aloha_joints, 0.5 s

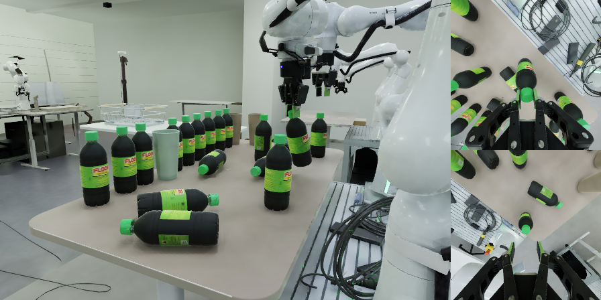R joints 15 -48 -5 -142 -6 93 -29, 292 -382 270, -1 -2 -100, 67 -74 1, 55. L joints -22 -5 -28 -115 -7 110 88, 325 -17 219, -6 -6 -100, -72 70 0, 32. Camera 98 962 315, 42 -88 -22, -90 -43 1
[-0.385, -0.091, -0.482, -2.002, -0.125, 1.924, 1.537, 0.36, 0.266, -0.831, -0.082, -2.485, -0.102, 1.621, -0.510, 0.63]

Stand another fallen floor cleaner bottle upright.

[-0.386, -0.092, -0.481, -2.013, -0.128, 1.935, 1.538, 0.00, 0.266, -0.831, -0.082, -2.485, -0.102, 1.621, -0.510, 0.63]
